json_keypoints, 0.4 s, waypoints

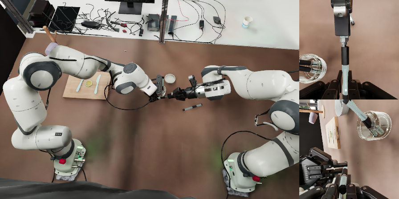R 361 -73 167, -2 89 -45, -8 -45 -89, 14. L 357 10 134, 1 -43 -90, -100 -1 0, 12. Camera -146 23 1168, 43 3 -90, 8 -100 1
{"right": {"points": [363.2, -179.9, 221.3, 362.8, -65.3, 181.9, 360.1, -80.6, 151.9]}, "left": {"points": [356.3, 62.1, 242.5, 341.0, 9.7, 134.4, 373.0, 10.1, 134.4]}}

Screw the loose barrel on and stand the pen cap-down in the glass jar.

{"right": {"points": [362.7, -176.5, 220.7, 365.1, -65.4, 174.3, 355.6, -73.7, 158.4]}, "left": {"points": [356.4, 52.2, 246.7, 347.1, -1.8, 139.4, 367.1, -1.6, 139.4]}}
